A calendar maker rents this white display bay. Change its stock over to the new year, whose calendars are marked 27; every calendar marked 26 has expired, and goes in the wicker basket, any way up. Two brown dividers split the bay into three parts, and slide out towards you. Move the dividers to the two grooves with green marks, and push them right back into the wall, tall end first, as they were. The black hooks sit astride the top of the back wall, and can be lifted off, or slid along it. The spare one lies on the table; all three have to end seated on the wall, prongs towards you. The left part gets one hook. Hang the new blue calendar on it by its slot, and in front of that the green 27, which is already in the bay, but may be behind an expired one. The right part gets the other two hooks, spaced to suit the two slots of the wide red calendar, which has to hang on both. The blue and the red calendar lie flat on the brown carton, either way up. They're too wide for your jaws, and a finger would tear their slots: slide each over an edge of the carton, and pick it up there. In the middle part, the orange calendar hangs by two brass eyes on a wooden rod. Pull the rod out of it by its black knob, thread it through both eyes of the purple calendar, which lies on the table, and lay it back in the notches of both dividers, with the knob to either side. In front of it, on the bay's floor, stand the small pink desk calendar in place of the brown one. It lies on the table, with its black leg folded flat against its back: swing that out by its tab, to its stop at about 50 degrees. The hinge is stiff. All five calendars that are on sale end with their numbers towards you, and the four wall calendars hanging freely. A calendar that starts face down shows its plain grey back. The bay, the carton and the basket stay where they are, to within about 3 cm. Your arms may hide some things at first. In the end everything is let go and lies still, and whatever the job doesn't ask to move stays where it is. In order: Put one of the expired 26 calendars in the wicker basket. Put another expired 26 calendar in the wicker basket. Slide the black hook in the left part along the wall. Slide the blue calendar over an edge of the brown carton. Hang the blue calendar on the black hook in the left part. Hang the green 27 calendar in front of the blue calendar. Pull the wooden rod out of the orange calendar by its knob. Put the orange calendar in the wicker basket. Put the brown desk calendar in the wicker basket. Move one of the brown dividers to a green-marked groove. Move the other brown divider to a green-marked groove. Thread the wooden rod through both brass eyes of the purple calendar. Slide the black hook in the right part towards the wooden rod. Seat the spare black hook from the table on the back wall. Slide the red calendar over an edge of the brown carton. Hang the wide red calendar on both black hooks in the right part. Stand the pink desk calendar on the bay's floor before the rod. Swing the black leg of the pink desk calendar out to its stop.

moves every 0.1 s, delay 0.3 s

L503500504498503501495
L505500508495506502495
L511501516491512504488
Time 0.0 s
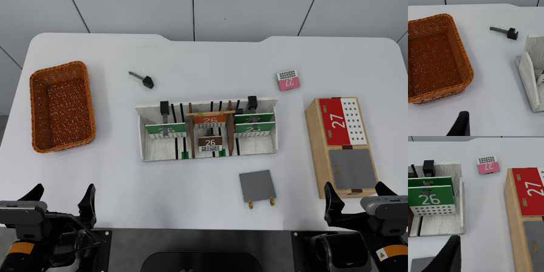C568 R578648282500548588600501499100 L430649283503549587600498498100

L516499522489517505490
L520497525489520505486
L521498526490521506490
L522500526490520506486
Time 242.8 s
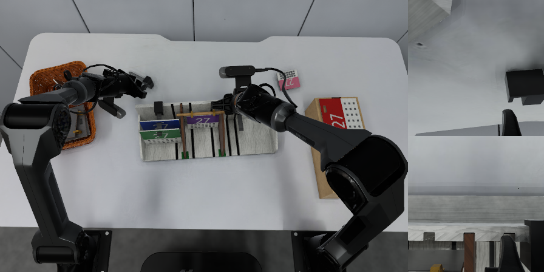C568 R526687351498588547600499506036 L450707381542576549419507558044

R500500500500500500464
R500500500500500500477
R500500500500500500477
R500500500500500500477
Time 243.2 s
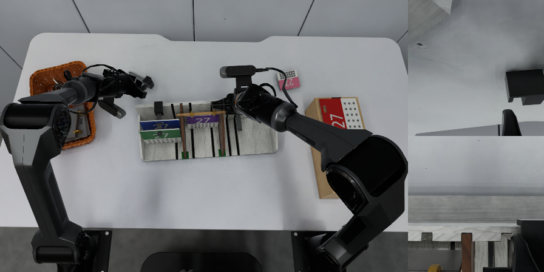C568 R526687351498588547600499506024 L450707381542576549419507558044

R499499500
hold
R499498500
R498498500
R498498500
R498497500
R498497500
R498498501
R497498501
R497498500
R499499500500500500514
R499500500500500500514
R501501500500500500511
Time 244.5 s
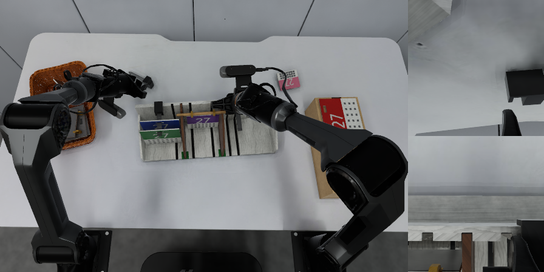C568 R526686351498588547600499505024 L450707381542576549419507558044

hold
hold
hold
hold
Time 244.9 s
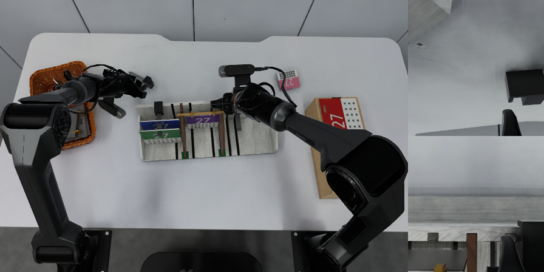C568 R526686351498588547600499506036 L450707381542576549419507558044

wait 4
R501500500
R501500500500500500464
R500500501501500500464
R500500500500499500477
R500500500500499500477
R500500501500499500477
R500500500
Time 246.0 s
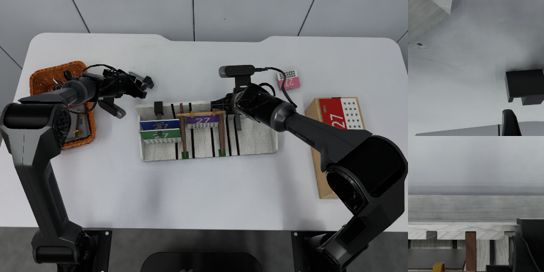C568 R526686351498588547600499505024 L450707381542576549419507558044

R500501500
R500502500
R500503500
R500503500
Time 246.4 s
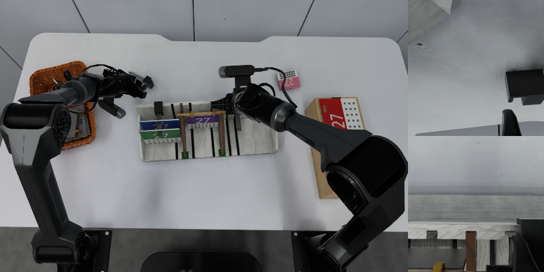C568 R526686351498588547600499506024 L450707381542576549419507558044

R500503500
R500503500
R500503500
R500503500500500500514
R500502500500500500514
R500502500500500500511
hold
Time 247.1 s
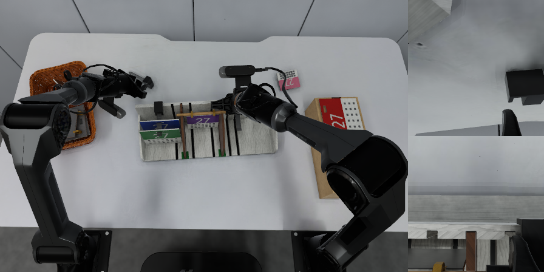C568 R526687351497588547600500506025 L450707381542576549419507558044

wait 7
R500497500 L502504502499500499500
R500494500 L504508505
R500488501 L506512507499501499500
R500482501 L509514508
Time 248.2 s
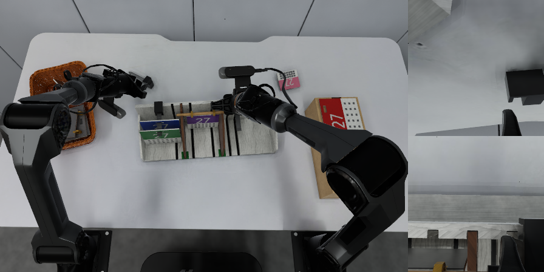C568 R525687351497588548600500507036 L450707381542576549419507558044

R499481503 L510514508
R499481505 L511514507
R499485507501501501488 L510511506
R499489507500501501488 L509508505
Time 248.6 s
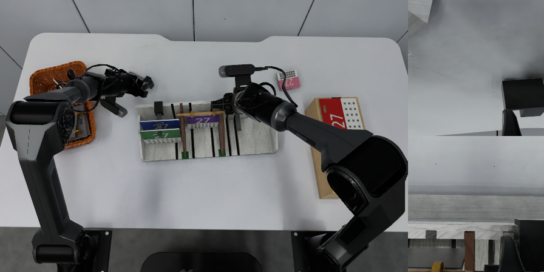C568 R526685351498588547600498507036 L451712384542576549419507558044

R499492507500501501479 L506504504
R499496506500500501484 L504501503
R499502504499500501492 L503500502
R499505502 L503499501
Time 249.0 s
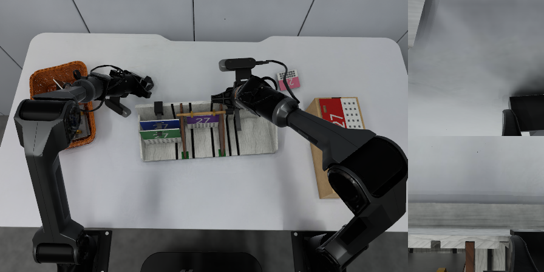C568 R526681354498588548600499506017 L453715385543577548420508559044

R498506502 L503500501500499500460
R497506501 L503500501500500500460
R496504501 L502499501500499500468
R497504500 L501500501500499500469
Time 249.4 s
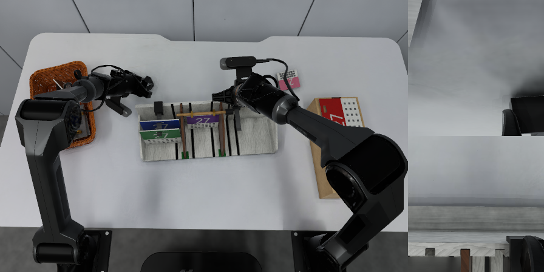C568 R527683355499588547600498506008 L453715385543577548420508559032

R498505500 L500500501500500500469
R498503500
R498502500
hold
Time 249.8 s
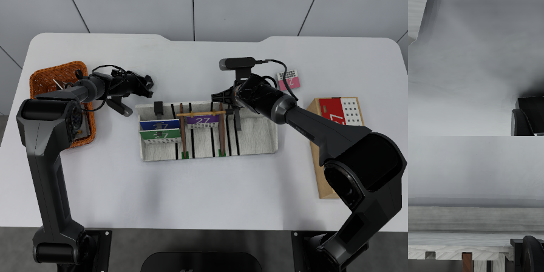C568 R526685355498588547600499506008 L454715385543577548420508559032

hold
hold
hold
hold
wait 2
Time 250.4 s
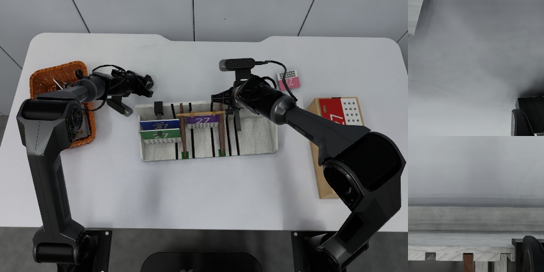C568 R526685355498588547600499506008 L454715386543577548419508559032

hold
R500495500 L500495499
R500491500 L500490499
R500482500 L500481500
R501473500 L500472500
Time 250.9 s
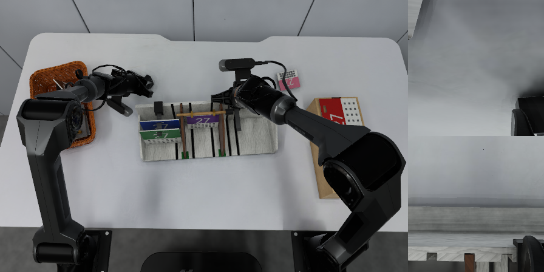C568 R526685355497588547600500506008 L454715386543577548419508559032

R513474505499505500506 L501467501502501500490
R526479510498509501506 L502465501
R538489513497513501513 L507472501504505502490
R542495513496514501510 L510479501505508503490
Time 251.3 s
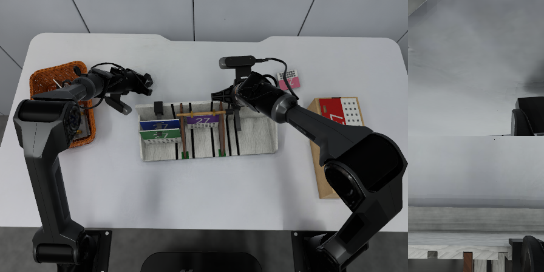C568 R527681356499588547600499506010 L454710385543577547420508559032

R542497512496514501505 L513484501506511504490
R528497507497509501500 L512487500505509503490
R528500505496509501510 L515487500506511504490
R532502505495511501510 L517487501508512504490
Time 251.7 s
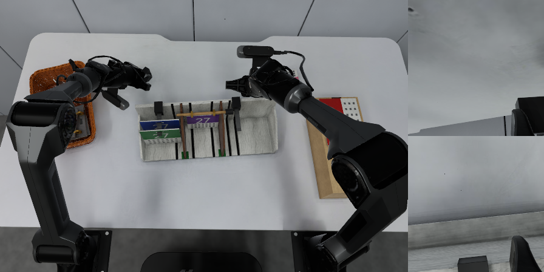C568 R540680360505590544600499491022 L455704386543576548423504563032

R538503507495513501505 L519486501509514505490
R529502505496509501500 L515487501507511504490
R529502503496509502510 L515486501507510503490
R532502502496510502510 L516486501508512503490
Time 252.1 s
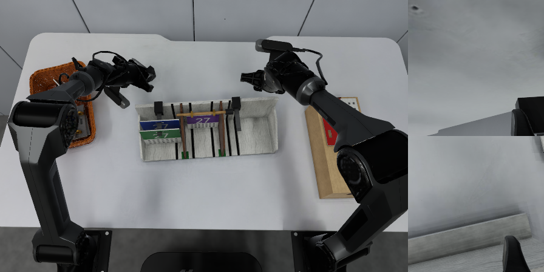C568 R551680363510591540598499479032 L459702386545576547431497572032

R538502502495512502505 L518485501509514504490
R528501501496510501500 L515487501507511503490
R529502499496510502510 L516487500507510503490
R533502499496511502510 L517487500508511503490
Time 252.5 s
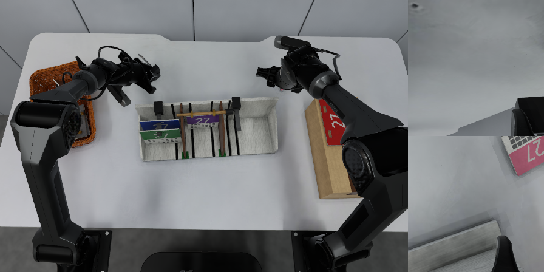C568 R562682364513593535595499468041 L463701386548575546441489580032

R538503499496513503505 L519486499509514504490
R528501498496509502500 L515486500507510503490
R528501496496509503509 L516486500507510503490
R532501495496510503509 L517486500508511503490
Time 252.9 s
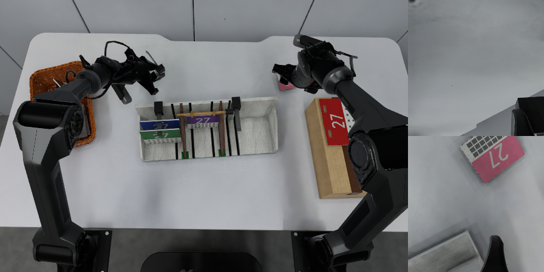C568 R574683364516594530590499456051 L467699385550574545451481585032

R537502494496512503505 L518485499510514504490
R528501495497509503500 L514487499508511503490
R527501494496510503506 L515487499508511503490
R530502493496511504506 L517486499508511503490
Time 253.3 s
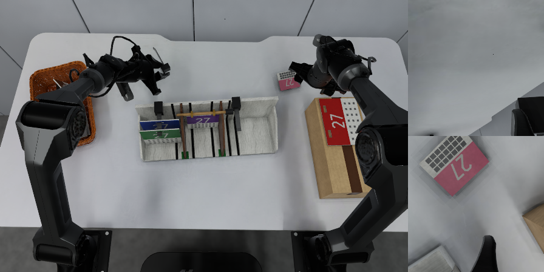C568 R585684363518595525584499446059 L471697385552573544462474589032

R537502490496513504500 L519485498510513504490
R527501492497509503500 L515487498508510503490
R526501491497509503500 L515487498508510503490
R529501489497510504500 L516486499508511503490
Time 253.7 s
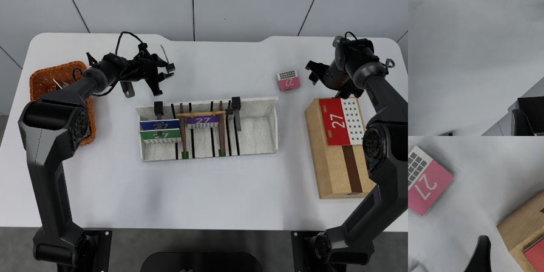C568 R596686361518596520577499436065 L475696384554572543474467590032

R534501487497512505500 L519484498510513503490
R526500490497509504500 L515487498508510502490
R522500490497508504500 L517487497510513504490
R521500489497508504500 L521484497512516504490
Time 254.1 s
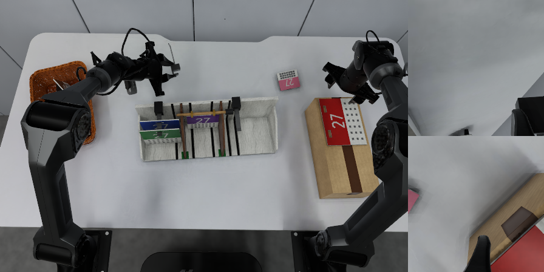C568 R607687358518597516569499427065 L479694384556571542485459590032

R512499493498505503500 L526482495514519505490
R506498495499503502500 L528483494515520506490
R499498499 L528484493515520506490
R497498500 L527483493516520506490
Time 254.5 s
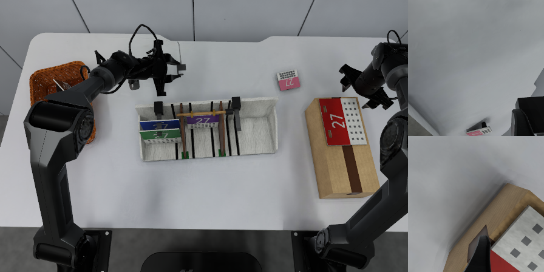C568 R615688354517598511562499421065 L484692383559570540502449586032

R497498499 L526484492516521506490
R497498499 L525484492516521506490
R497498500 L525483492516520505490
R498498500 L525484491516520505490
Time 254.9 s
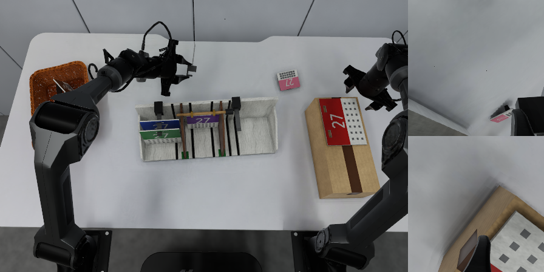C568 R616688354516598511561499421065 L491689380562569537525438574032

R499498500 L525485491516520505490
L525485491517520505490
L524485491517520505490
L524486490517520505490
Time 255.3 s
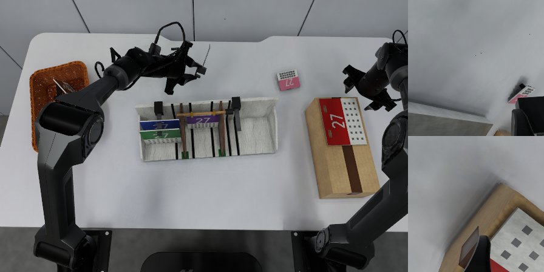C568 R615688354515598511561499421065 L498686378566568534544430556032

L524487490516519504490
L524488489516519504490
L523488489517519504490
L523489489517519504490
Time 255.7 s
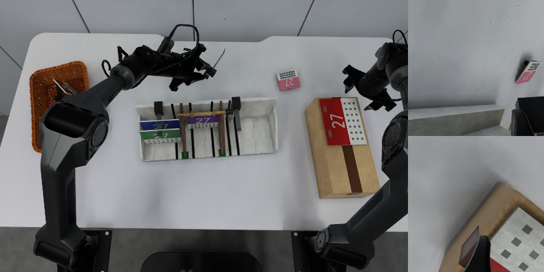C568 R615687354515598511561499421065 L505683375568566531558425531032

L523489489517519504490
L523489489516519503490
L522489488517519503490
L522490488517519503490
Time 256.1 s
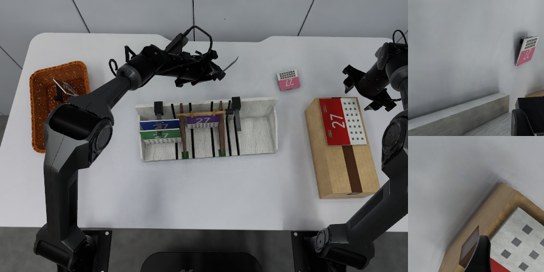C568 R615687354515598511561499421065 L512681372571565528567425504032

L522490488517519503490
L522490488517519503490
L521491487517519503490
L521491487517519503490
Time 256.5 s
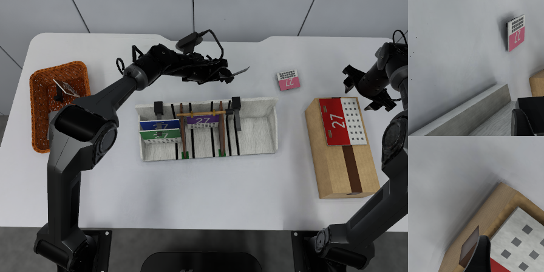C568 R615687354515598511561499421065 L518678369573563524568430476032

L521492487518519503490
L520493487518519503490
L520494487518519503490
L520494486518519502490
